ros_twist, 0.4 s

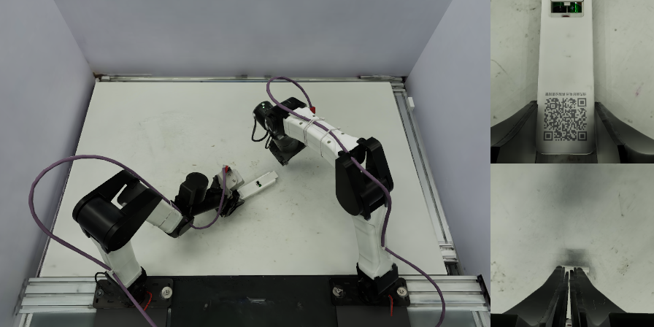R 364 -103 74, 22 -30 -93, -83 -55 -2, 0. L 274 37 19, 48 -78 -41, -85 -53 1, 36. Camera -159 13 945, 51 0 -86, -1 -100 -1

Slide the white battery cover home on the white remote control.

right_twist: {linear: {x: -0.008, y: 0.011, z: -0.035}, angular: {x: 0.00, y: -0.01, z: 0.00}}
right_gripper: {position: 0.000}
left_twist: {linear: {x: 0.000, y: 0.000, z: 0.000}, angular: {x: 0.00, y: 0.00, z: 0.00}}
left_gripper: {position: 0.000}
